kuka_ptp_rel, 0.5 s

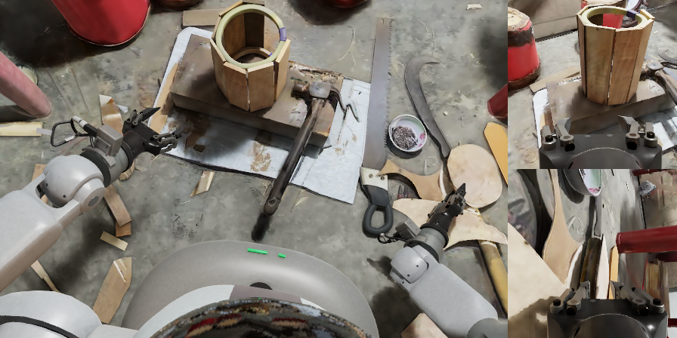R joints -42 53 -47 55 21 -24 50, 474 -439 44, 81 -41 -42, 32 -28 90, 29. L joints 88 -34 -22 -113 -48 21 -4, 429 275 265, 72 -28 -64, -35 -93 1, 70. Camera 118 19 1265, 23 5 -97, 22 -98 0

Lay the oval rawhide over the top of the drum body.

R: PTP_REL {A1 0.05, A2 -0.03, A3 0.09, A4 0.11, A5 0.19, A6 -0.10, A7 -0.02}
R: GRIP(0.0)
L: GRIP(70.3)
